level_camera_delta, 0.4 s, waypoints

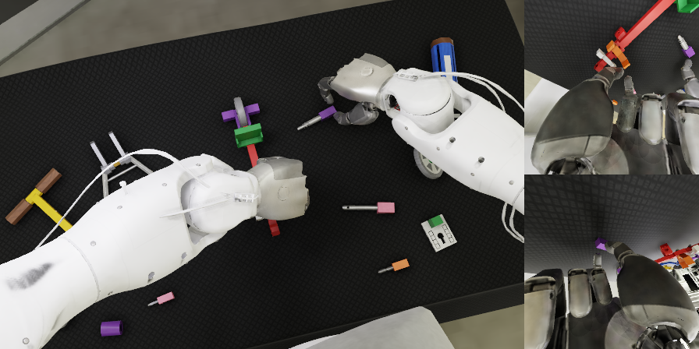R 138 907 374, -22 98 1, 42 10 -90, 19, tips -41 -83 194, -39 -109 195, -20 -77 100, 0 -78 94, 18 -84 82. L 31 837 183, 2 96 27, 95 -10 30, 10, tips -39 87 190, -39 103 189, -22 77 101, -3 78 96, 16 84 85. Camera 940, 0 97 26, 100 0 0

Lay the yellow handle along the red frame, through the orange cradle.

R504487501500501499502l500500500 L500500500500500500501i500500500r500500500
